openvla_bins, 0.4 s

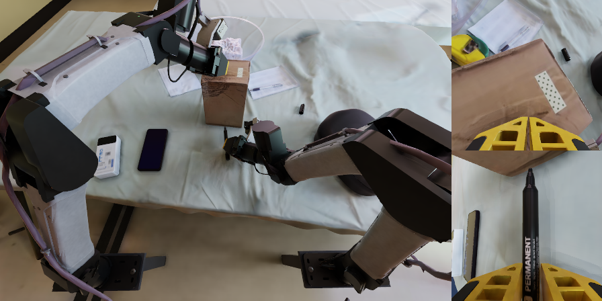R 9 -16 614, -68 -20 71, 63 34 70, 12. L -6 -237 517, 66 -7 75, 72 36 -59, 0. Camera 566, 0 -48 -87

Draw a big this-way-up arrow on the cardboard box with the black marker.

127 127 128 127 128 127 0 128 125 125 127 129 129 0
